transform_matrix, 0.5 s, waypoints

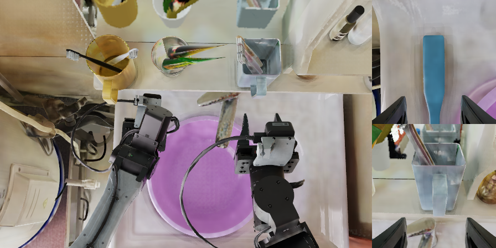R 426 -129 382, 95 3 -31, 3 -100 -1, 54. L 469 113 96, 51 12 -85, -4 -99 -16, 49. Camera 290 -2 1139, 17 1 -99, 1 -100 -1
right matrix: 0.309 0.029 0.951 0.426 0.002 -1.000 0.030 -0.129 0.951 -0.008 -0.309 0.382; gripper: 0.054
left matrix: 0.862 -0.039 0.506 0.469 -0.113 -0.987 0.116 0.113 0.495 -0.157 -0.855 0.096; gripper: 0.049

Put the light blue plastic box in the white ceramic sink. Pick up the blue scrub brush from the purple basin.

right matrix: 0.329 0.055 0.943 0.493 0.004 -0.998 0.056 -0.131 0.944 -0.014 -0.329 0.357; gripper: 0.053
left matrix: 0.870 -0.030 0.493 0.497 -0.111 -0.985 0.134 0.120 0.481 -0.171 -0.860 0.030; gripper: 0.048
